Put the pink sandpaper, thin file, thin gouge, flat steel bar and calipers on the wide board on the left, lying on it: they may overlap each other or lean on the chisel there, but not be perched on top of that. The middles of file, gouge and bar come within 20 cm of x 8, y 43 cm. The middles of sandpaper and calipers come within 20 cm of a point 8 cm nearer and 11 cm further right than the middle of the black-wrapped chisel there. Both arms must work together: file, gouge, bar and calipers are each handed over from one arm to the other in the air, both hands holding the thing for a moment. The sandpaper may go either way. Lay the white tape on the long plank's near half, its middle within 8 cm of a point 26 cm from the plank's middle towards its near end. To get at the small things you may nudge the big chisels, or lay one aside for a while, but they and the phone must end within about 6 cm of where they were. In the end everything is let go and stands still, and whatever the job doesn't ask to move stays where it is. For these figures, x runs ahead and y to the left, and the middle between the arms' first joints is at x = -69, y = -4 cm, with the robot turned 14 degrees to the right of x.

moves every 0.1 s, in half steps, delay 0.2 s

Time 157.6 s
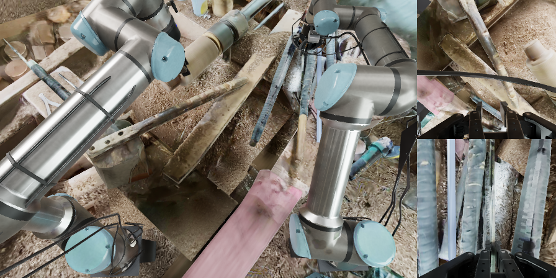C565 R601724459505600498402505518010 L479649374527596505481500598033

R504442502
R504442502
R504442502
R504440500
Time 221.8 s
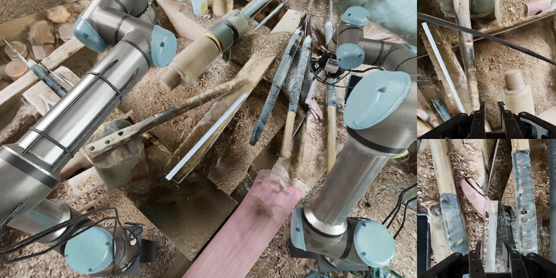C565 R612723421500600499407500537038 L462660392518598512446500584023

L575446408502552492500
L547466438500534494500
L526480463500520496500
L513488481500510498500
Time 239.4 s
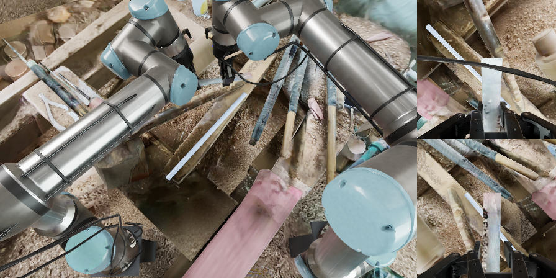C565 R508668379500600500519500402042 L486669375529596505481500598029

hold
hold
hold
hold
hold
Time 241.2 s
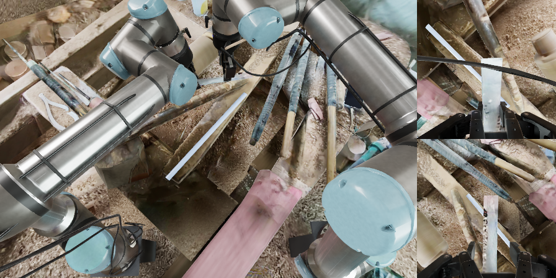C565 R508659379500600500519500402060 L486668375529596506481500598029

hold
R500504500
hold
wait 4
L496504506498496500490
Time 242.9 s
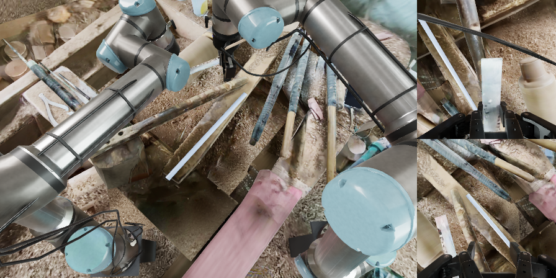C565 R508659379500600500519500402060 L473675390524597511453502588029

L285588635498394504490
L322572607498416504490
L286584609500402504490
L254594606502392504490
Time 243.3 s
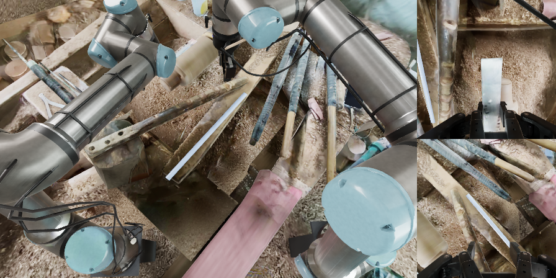C565 R508659379500600500519500402060 L448686409514597518418501558029

L298576582502412502490
L264588580502400502490
L238596569504394502490
L287578551504414502490
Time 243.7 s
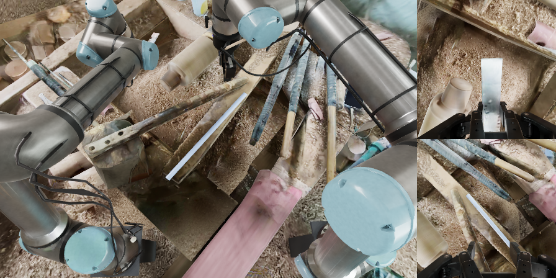C565 R508659379500600500519500402060 L425695420506598521403500525029

L262588542504406502490
L248592529506402504490
L297574520504422502490
L281578509506418502490
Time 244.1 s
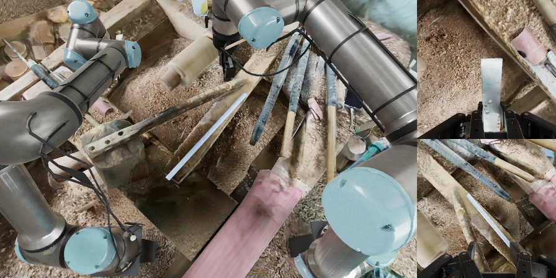C565 R508659379500600500519500402060 L398705428496597523401499486029

L282580499508418502490
L278582489508416504490
L289578481508422504490
L319566479508432504490
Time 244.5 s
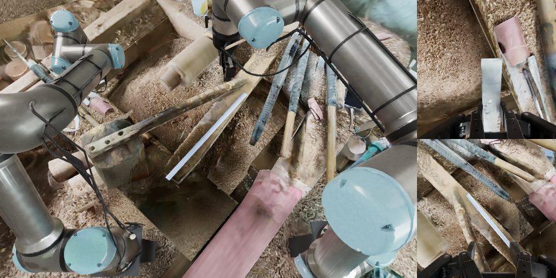C565 R508659379500600500519500402060 L368717430486597521414499449029

L363550481506450502490
L411532487504468502490
L448518491502480502490
L472508497502490500490
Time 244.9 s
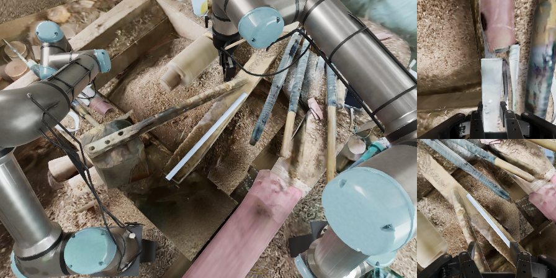C565 R508659379500600500519500402060 L348724428479596519431500428029

L486502499
L492500500
L496500500
hold
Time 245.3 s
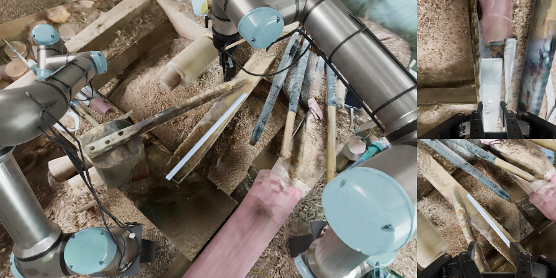C565 R508659379500600500519500402060 L342727427478596518437500422029

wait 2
L498526502
L498574502
L500598500
L500588500
L500564498
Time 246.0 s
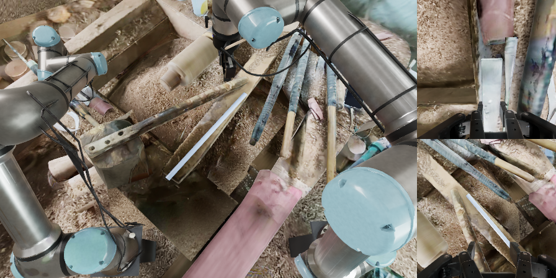C565 R508659379500600500519500402060 L341730427478596519437501422029

L500536498
L500518500
L500508500
hold
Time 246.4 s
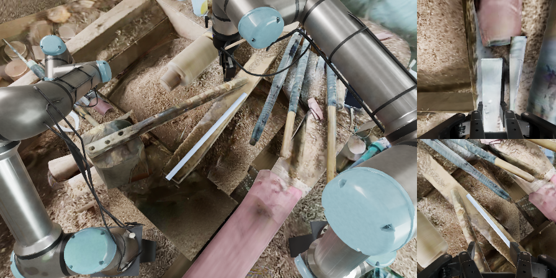C565 R508659379500600500519500402060 L341738427478596519437501422029

hold
hold
hold
L500500500500500500514
L500500500500500500510
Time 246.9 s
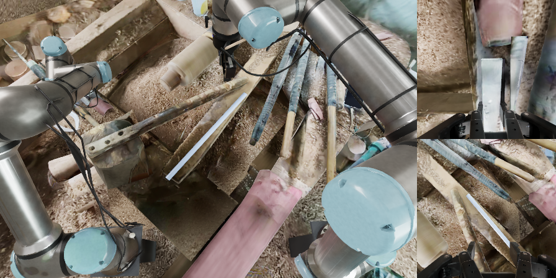C565 R508659379500600500519500402060 L341739427478596519437500422029

L500500500500500500510
L500500500500500500510
L500500500500500500505
hold
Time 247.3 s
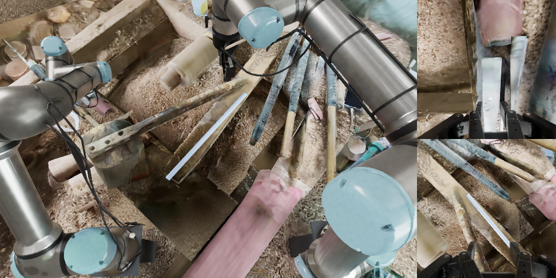C565 R508659379500600500519500402060 L341739427478596519437501422037

hold
hold
hold
hold
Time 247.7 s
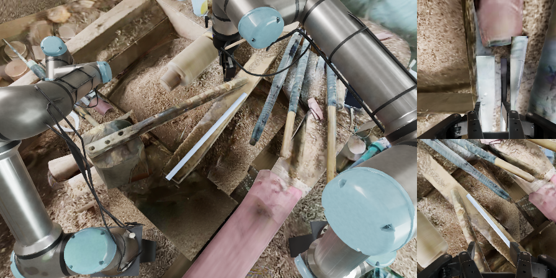C565 R508659379500600500519500402060 L341739427478596519437501422039

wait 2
L500488500
L500476500
L500464500
L500452502
L500454502
L500454502
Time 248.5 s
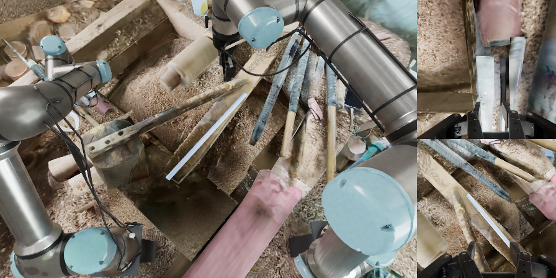C565 R508659379500600500519500402060 L341737427478596518437500422039

L500452500
L500450500
L500448500
L500446502
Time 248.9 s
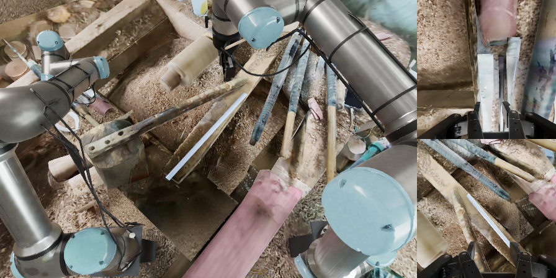C565 R508659379500600500519500402060 L341732427478596518437500422039

L500446502
L500444502
L500452502
L500452500
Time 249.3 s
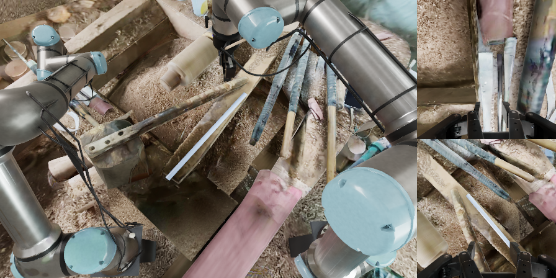C565 R508659379500600500519500402060 L341727427478596518437500422039

L500452500
L500450500
L500448500
L500446502
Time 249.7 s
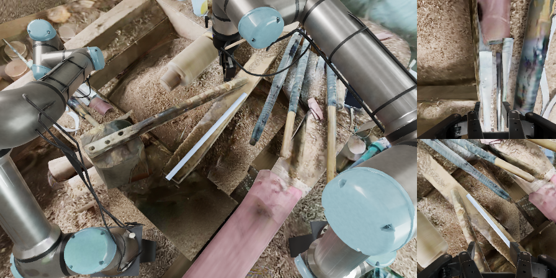C565 R508659379500600500519500402060 L341722427478596518437500422039

L500444502
L500444502
L500450500
L500450500
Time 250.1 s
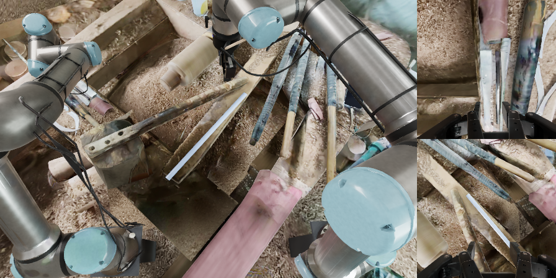C565 R508659379500600500519500402060 L341716427478596518437500422039

L500450500
L500448500
L500448500
L500446500
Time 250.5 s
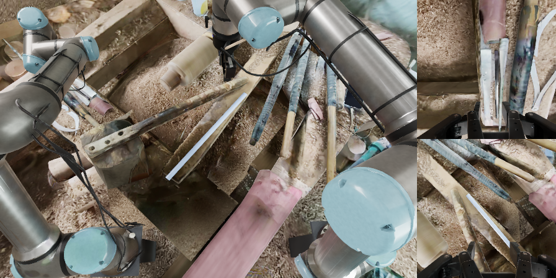C565 R508659379500600500519500402060 L341710427478596518437500422039

L500446500
L500448500
L500448500
L500446500
